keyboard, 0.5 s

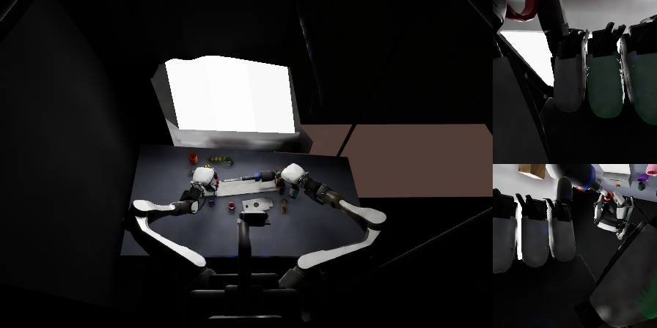R 195 1174 630, -56 82 -11, 47 21 -86, 91, tips 25 133 70, 28 15 79, 19 75 5, 35 73 -7, 50 72 -24. L -138 1211 672, 80 53 26, -8 -34 94, 25, tips 39 -103 66, 38 -52 69, 19 -76 8, 34 -74 -5, 46 -74 -24. Camera 1294, 1 84 54, 100 -1 0

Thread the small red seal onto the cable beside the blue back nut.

R> z4 L> d16 w1 q1 l1 x25
